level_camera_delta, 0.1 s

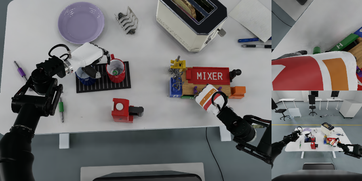R 267 1044 228, 0 100 0, -73 0 69, 41, tips -51 102 197, -57 161 213, -55 106 159, -75 108 152, -96 111 146. L -105 945 341, 75 61 -25, 35 -4 94, 30, tips 34 110 188, 39 174 197, 42 129 142, 58 138 132, 77 146 123. Camera 1075, 0 97 26, 100 0 0

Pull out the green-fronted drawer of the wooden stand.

R500501502500500500497t500500500i500500500 L500500500500500500499t500501500i500499500r500500500
